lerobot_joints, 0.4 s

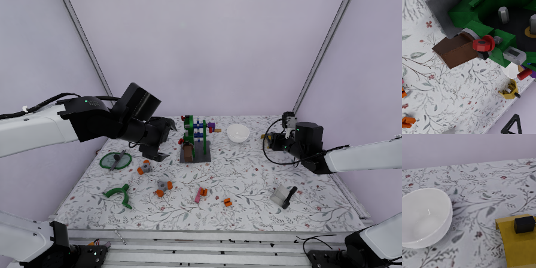R joints 15 90 34 34 4 11, 422 -300 138, 90 17 -40, 12 -98 -15, 52. L joints -49 83 75 -42 -7 -112, 279 118 245, 50 -39 -77, 74 -28 62, 82. Camera -74 2 598, 74 3 -67, 2 -100 -2
{"right_j1.pos": 14.9, "right_j2.pos": 89.8, "right_j3.pos": 34.3, "right_j4.pos": 33.9, "right_j5.pos": 4.3, "right_j6.pos": 10.7, "right_grip.pos": 55, "left_j1.pos": -49.1, "left_j2.pos": 83.1, "left_j3.pos": 75.0, "left_j4.pos": -42.0, "left_j5.pos": -7.5, "left_j6.pos": -111.5, "left_grip.pos": 87}

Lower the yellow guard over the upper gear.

{"right_j1.pos": 6.3, "right_j2.pos": 98.0, "right_j3.pos": 31.7, "right_j4.pos": 50.3, "right_j5.pos": -6.1, "right_j6.pos": 2.3, "right_grip.pos": 56, "left_j1.pos": -49.1, "left_j2.pos": 83.1, "left_j3.pos": 75.0, "left_j4.pos": -42.0, "left_j5.pos": -7.5, "left_j6.pos": -111.5, "left_grip.pos": 87}
